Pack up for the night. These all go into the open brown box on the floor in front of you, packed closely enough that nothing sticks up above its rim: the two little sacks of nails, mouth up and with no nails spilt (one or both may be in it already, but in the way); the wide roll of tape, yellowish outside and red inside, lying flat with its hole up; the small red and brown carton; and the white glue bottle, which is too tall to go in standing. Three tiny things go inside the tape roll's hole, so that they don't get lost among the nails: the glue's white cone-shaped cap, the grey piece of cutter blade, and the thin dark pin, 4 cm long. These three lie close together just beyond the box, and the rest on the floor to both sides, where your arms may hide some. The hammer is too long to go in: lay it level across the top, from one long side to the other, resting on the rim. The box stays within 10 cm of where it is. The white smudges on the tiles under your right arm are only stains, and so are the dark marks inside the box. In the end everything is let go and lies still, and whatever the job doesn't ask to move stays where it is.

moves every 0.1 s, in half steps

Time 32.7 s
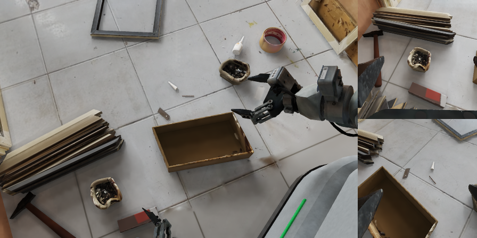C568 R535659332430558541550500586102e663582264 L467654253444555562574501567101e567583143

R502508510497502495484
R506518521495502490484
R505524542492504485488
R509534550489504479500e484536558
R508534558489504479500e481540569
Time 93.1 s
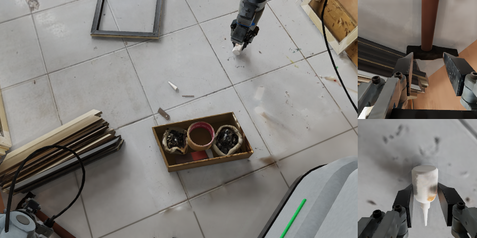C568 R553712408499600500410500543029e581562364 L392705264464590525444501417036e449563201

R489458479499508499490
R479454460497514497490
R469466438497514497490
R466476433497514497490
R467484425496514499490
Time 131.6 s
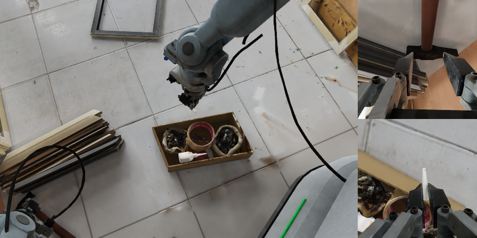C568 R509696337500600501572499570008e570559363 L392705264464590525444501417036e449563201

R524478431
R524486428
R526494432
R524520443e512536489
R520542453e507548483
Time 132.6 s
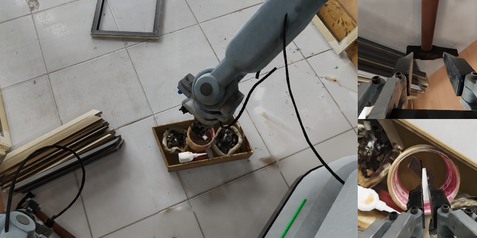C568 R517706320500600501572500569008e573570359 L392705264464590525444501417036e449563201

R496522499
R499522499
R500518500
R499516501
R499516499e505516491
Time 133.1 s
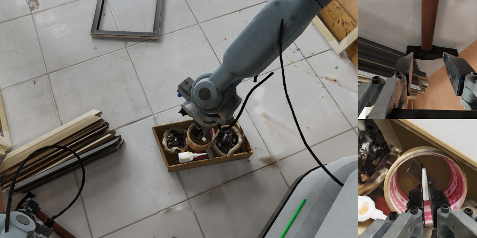C568 R516710320500600501572500569008e571573357 L392705264464590525444501417036e449563201

R499518499e505516491
R499514499
R496508502
R496502499
R496500496
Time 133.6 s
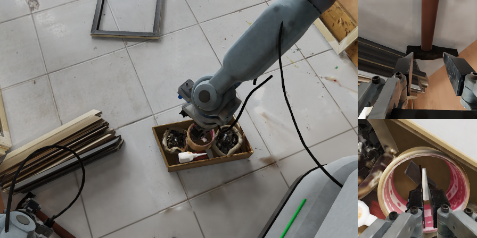C568 R517713320500600501572499569008e572575356 L392705264464590525444501417036e449563201

R496500496
R494500498
R496500499
hold
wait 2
R500500500500502500514
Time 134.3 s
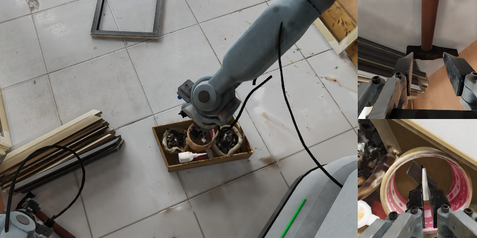C568 R516713320500600501572500570008e572575356 L392705264464590525444501417036e449563201

R500500500500502500513
R500500500500500500510
hold
hold
hold
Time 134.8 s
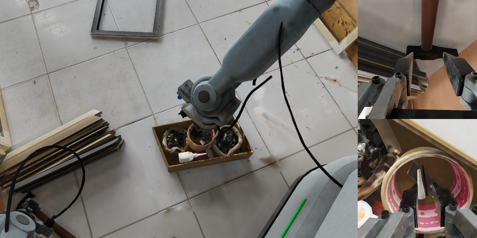C568 R516713319500600501572500569019e572575356 L392705264464590525444501417036e449563201

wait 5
R500484500 L500506500
R500470500 L500514500
R501448501502500504500 L501520499
R504434501505500507500 L501522496
R517430505506498508500 L500520497
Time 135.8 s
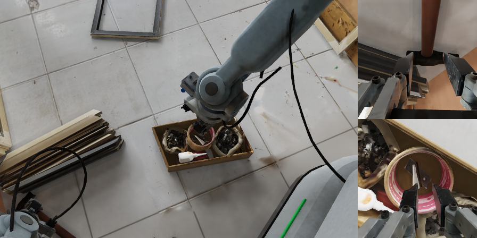C568 R517703321497600504572499569019e577570360 L392708264464590525444500417036e450566203

R527434503506496508500e557472526 L501520499
R547448510507496507500e568478523 L500518500
R553460507505498507500 L499518499
R557472508503498505500 L499516499
R550480510503498505500 L500514497
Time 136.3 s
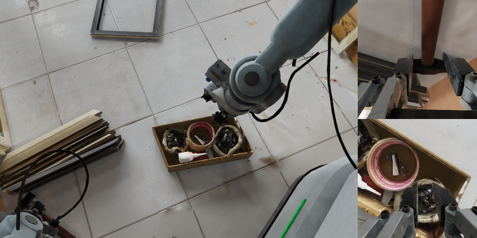C568 R529692325491599510571499571019e591564365 L392712264464590525444500417036e452569205

R537484509503498505500 L501510499
R521490503 L501506499
R517492502 L500506500
R516490506502498504500 L500506500
R519492509 L500506500
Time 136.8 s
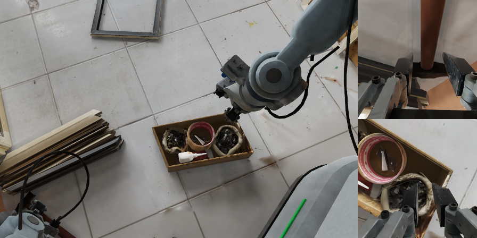C568 R535690327489599512570500572019e598561366 L391714263464590525444500417036e452571206

R517494502 L501506501
R511494502501500501500e523500499 L503504500
R510492504e523500499 L503504500
R514494502501500501500 L501504499
R513494503 L501506499
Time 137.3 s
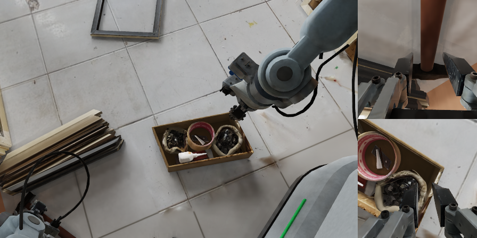C568 R538689329487598513570500572019e602560367 L391714263464590525444500417036e453571206

R511498499 L503504500
R505500497
hold
hold
L501502501500500500463
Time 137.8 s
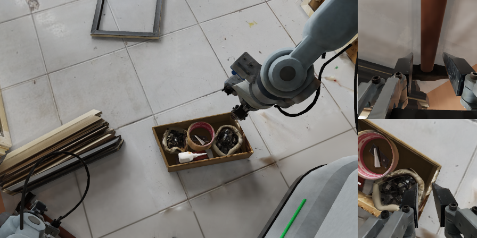C568 R539689329487598513570499572019e603559367 L392715263464590525444500417030e453572206

L500502500500500500463
L500500500500500500475
L500500500500500500482
L500500500500500500482
L500500500500500500482
R525490511503500503500 L506486500
R549482520506498508500 L511472499
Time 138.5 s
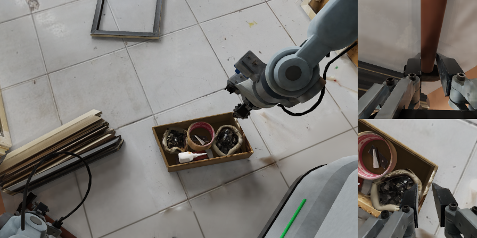C568 R541687331485598515569500572019e607558367 L393714263464590524444500417019e452570205

R569480519506498505500 L512448505
R569480513504498504500 L509430511
R563480516505498507500 L511422515
R565480517505498507500e581468484 L514424518
R568480517506498505500e580466480 L520428520
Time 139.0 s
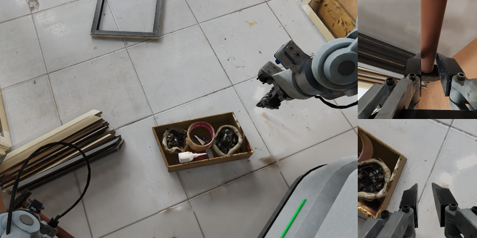C568 R558682337479596521568499574019e625549364 L396699263464590524445500417019e447558197

R565480517505500507500 L527430521
R563480516505500507500 L543446527500508500490
R568482520506500505500 L555460535500514500490
R566480519506498505500 L563480537500514500490e501496487
R568480520506498505500 L561490533501512501490e502504491
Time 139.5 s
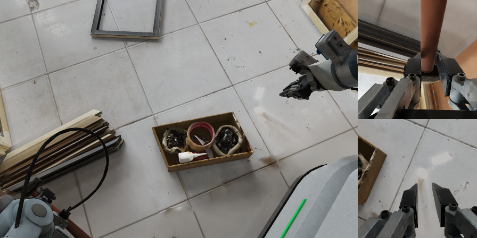C568 R572677342473593525567499574019e641539359 L407689269465590526439499421019e446551193

R562484518505500507500 L566496534503512500490
R555486517503500505500 L567498533501514499490
R542490513 L566498534500514500490
R532494512504500501500 L563496534500512500490
R515498508 L564498536500514500490
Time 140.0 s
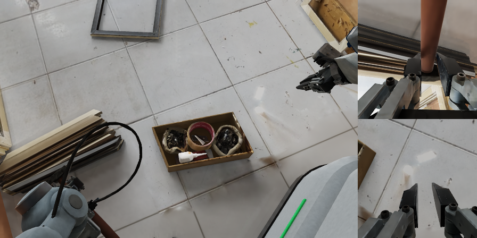C568 R583673346468590528566500575019e650530353 L423689277469590530431500427019e446553195

R510502501 L563498534501514501490
L564498533501512501490e503516508
L567500530500512500490e503518508
L567498536501514499490
L566496537501514499490
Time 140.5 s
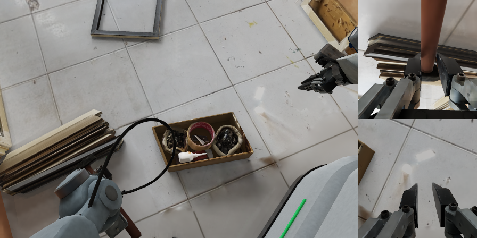C568 R584674346468590529566500575019e650530353 L441690285473590534423500437019e447556199

L564496536501512501490
L566498534501512501490
L567498533500514500490
L564498530500514500490
L564498533500514500490e508520521
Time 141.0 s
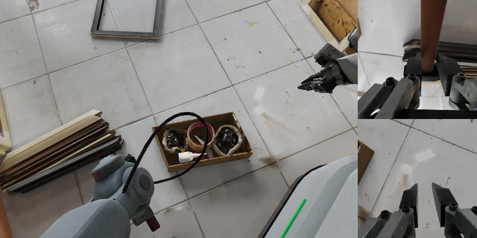C568 R584674346468590529566499575019e650530353 L455689293476590537417500445019e447558205

L566500531500512500490e508522521
L566498534501512499490
L566496537503514500490
L563496534501512501490
L564498533500512500490
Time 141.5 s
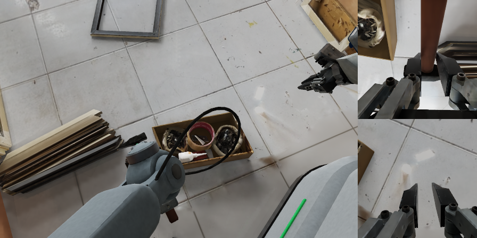C568 R584674346468590529566499575019e650530353 L473690301481590539411500455019e450564213

L566498531500514500490
L563496532501514501490
L564498530501512501490e516524527
L566500531500512500490e517526529
L564500536501512499490
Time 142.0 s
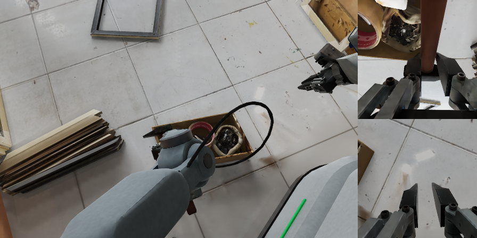C568 R584674346468590529566499575019e650530353 L490690308485590541406501465019e454569222

L560498540503512500490
L556502536501512501490
L558504538501512501490
L552504535501512501490
L540504530500510503490e524526518
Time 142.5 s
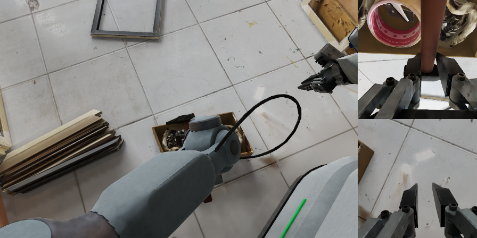C568 R584674346468590529566499575019e650530353 L505691317490590543403500476019e459573231

L531504525499508501490e522528509
L518502516
L514500518
L512500516501502501490
L518500516
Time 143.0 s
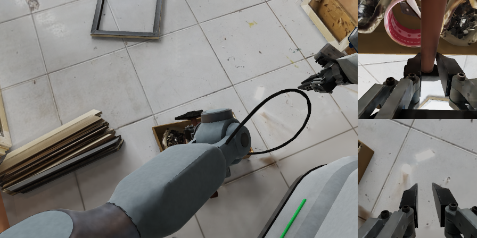C568 R584674346468590529566499575019e650530353 L511692320491590542402500479019e463577233

L512500513e511518494
L511500512501502501490e511522491
L511500512
L506500511
L509498514503502500490
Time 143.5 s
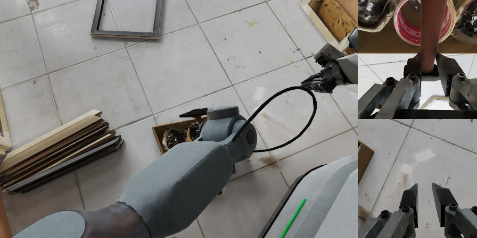C568 R584674346468590529566499575019e650530353 L514693322492590543402500480019e465580233

L505498510
L500498506e504510493
L499498504e502510491
L497498503
L495496503
